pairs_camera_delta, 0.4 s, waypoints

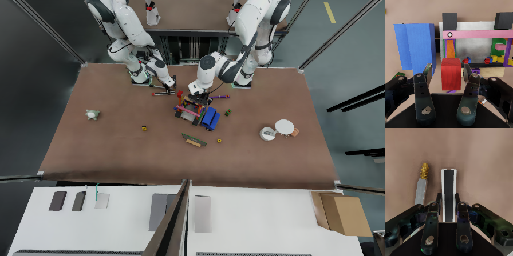R -232 -353 1204, 0 32 95, 9 95 -31, 24. L 64 -178 867, -2 34 94, -90 -42 14, 49. Camera 1053, 0 -31 -95

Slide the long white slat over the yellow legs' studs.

R: position x=-2 y=-20 z=-62 rotation rx=-7.0 ry=-1.9 rz=+5.9 grip=-24 | L: position x=+2 y=-6 z=+1 rotation rx=-4.4 ry=-1.9 rz=+0.5 grip=+1
